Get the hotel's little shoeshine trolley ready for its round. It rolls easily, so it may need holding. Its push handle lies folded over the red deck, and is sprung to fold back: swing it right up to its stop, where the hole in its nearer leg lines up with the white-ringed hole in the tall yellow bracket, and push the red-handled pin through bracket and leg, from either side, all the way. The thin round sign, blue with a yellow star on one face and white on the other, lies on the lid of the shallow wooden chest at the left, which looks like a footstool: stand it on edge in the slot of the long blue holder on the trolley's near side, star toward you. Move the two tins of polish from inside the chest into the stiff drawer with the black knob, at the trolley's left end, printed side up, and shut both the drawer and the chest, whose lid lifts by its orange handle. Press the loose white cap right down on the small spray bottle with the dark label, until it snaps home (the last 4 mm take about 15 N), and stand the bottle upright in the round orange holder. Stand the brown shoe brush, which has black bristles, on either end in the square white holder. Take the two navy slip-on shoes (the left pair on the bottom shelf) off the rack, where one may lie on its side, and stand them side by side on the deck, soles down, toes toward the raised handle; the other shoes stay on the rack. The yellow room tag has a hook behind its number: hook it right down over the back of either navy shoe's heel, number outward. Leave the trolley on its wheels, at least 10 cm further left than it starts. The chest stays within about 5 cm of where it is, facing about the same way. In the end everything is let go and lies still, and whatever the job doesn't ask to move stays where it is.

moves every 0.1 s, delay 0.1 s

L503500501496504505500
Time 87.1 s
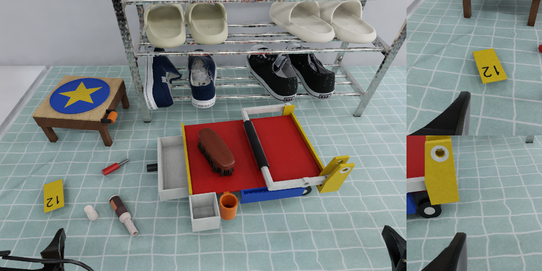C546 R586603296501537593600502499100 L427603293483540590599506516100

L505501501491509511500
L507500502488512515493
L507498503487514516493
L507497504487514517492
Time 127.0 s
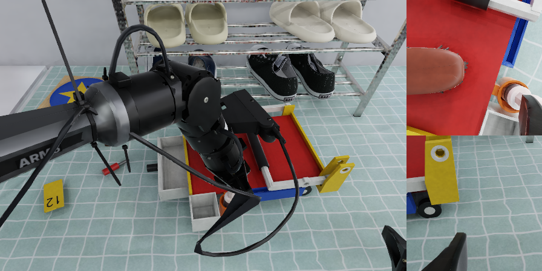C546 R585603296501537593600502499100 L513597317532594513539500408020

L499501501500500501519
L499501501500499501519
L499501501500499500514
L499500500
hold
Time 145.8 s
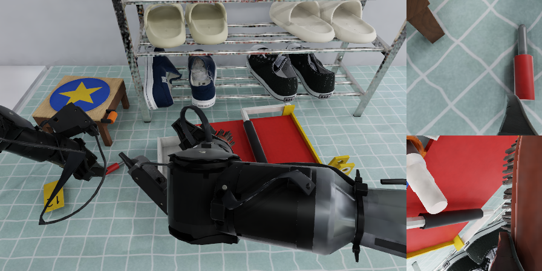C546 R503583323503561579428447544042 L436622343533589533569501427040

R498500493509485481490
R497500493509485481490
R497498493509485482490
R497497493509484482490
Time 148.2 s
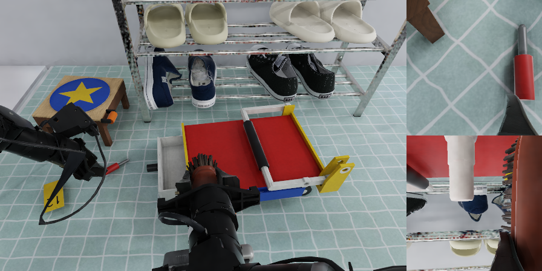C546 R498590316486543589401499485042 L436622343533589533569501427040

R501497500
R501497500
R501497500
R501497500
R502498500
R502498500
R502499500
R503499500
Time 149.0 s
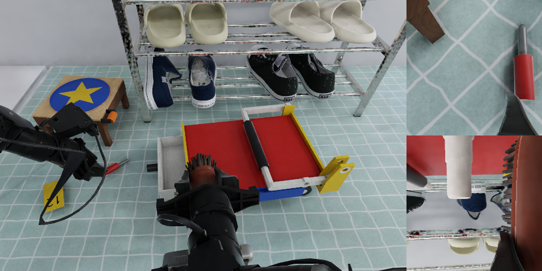C546 R498590316486542589401499484042 L436622343533589533569501427040

R503499500
R503502501
R503504501501502500490
R503505500
R503506500501502499490
R503507500
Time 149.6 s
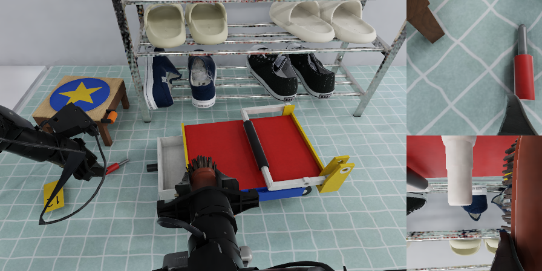C546 R498592316486542590401499485042 L436622343533589533569501427040

R504507500
R503510500
R502512501
R501514501
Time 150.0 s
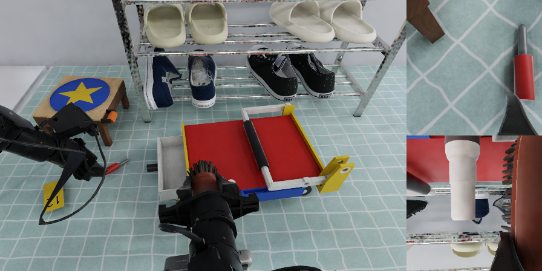C546 R499595316487542590401500486042 L436622343533589533569501427040

R501516500
R501516500
R500515500
R499512500
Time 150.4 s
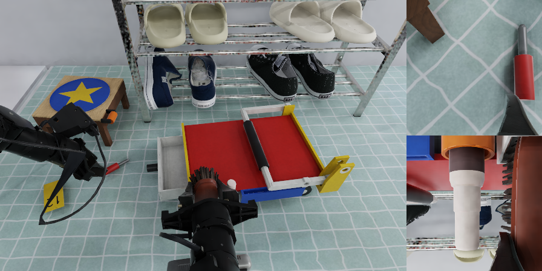C546 R499600316488541590401501487042 L436622343533589533569501427040

R499510500
R499510500
R499510499
R499509500
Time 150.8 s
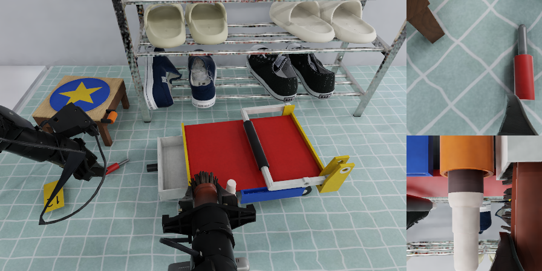C546 R499603316488541590401501487042 L436622343533589533569501427040

R500508499
R499507499
R500505499
R500504499
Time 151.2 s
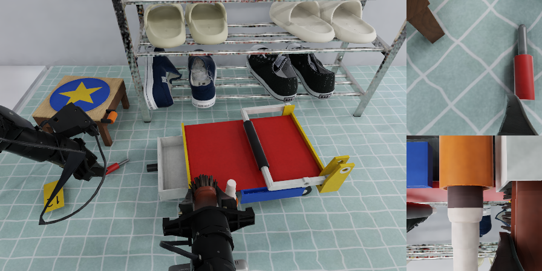C546 R499605316488541590401500487042 L436622343533589533569501427040

R500503499
R500503499
R500503499
R500503499
R500503499
R500503499
R500503499
R500503499
R500502500
R500502500
R500502500
R500502500500500500514 L503510504500498500500
R500502500500500500514 L506521508
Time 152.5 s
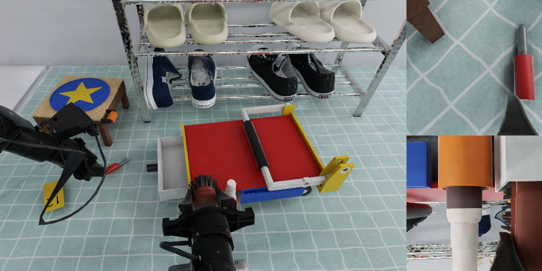C546 R499605316488541590401500486043 L436623344533589533569501428040

R500502500499500500512 L507526510500497500500
L509525510
R501498500 L508518508
R501497500 L506513506
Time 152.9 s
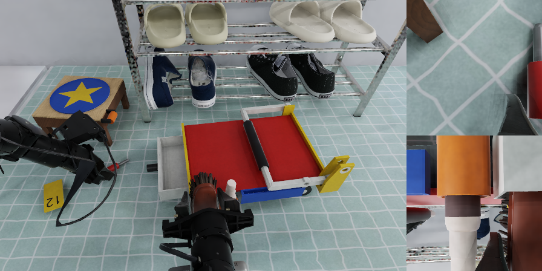C546 R498606316487542590401500486055 L438631347532589533571501430040

R503492488 L504507504
R506487476 L504504503
R517484470499503504500 L503501502
R528482470498506507500 L503500501
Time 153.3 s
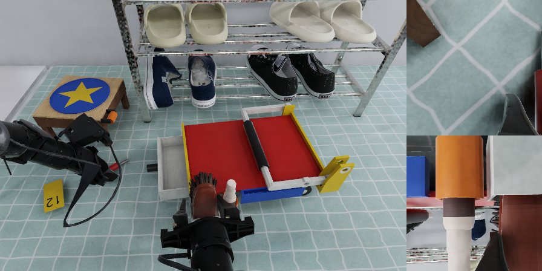C546 R499605309485543589401500484055 L439633347532589534571501430040

R526485481498506507500 L502500501
R532490487497508510500 L502500501501501500460
R539494491495509512500 L502500501501501500460
R540495492495510513500 L502501501500501500476
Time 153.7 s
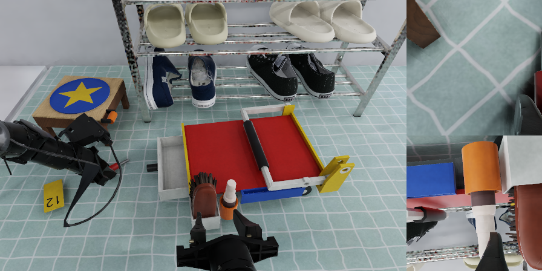C546 R508603303487545588401490490055 L439633347532588534571501430016

R540497492495510513495 L502500500500500500486
R541499492494510514495 L502500500500500500486
R539501492494510514500 L502501500500500500486
R540503492494510515500
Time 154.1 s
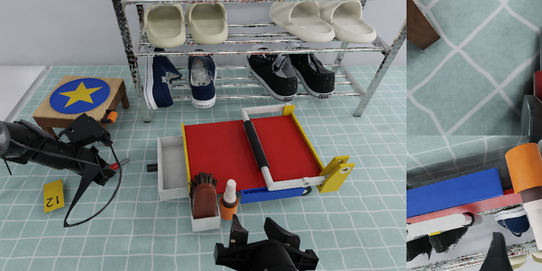C546 R522603300489548587403476501051 L439633348532588534571501430016

R540505492494510515500
R538505493494510514500
R534505495493512515500
R530506497492514516500
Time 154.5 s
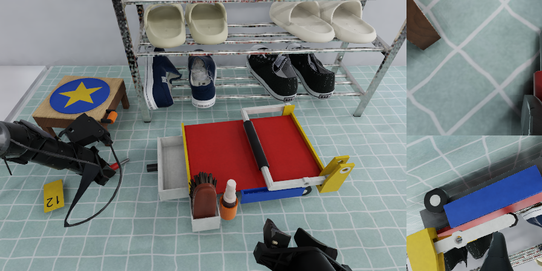C546 R535605298491552585408463513051 L439633348532588534571501430016

R522504500491517517500
R516503502491518516500
R511501504491519516500
R509500504491519517500
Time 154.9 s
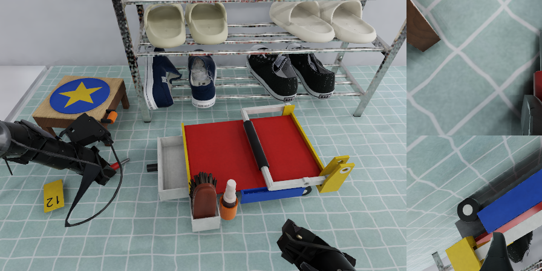C546 R541608298497559581419451533051 L439633348532588535571502430016

R505498503491519518500
R503497503492519519500
R502496503492519519500 L500498500
R502496503492519519500 L500495500
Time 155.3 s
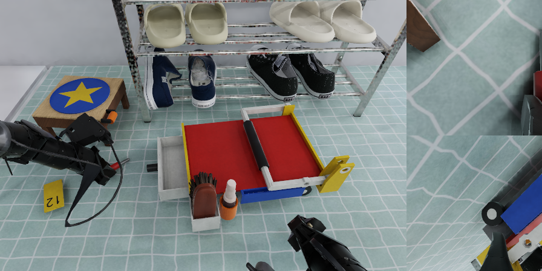C546 R543609298502566575437442552051 L439633348532588535571502430016

R501495503493519519500 L500494500
R501495503493519519500 L499494501
R500494504493519519500 L499494501
R499494504493519519500 L499494501
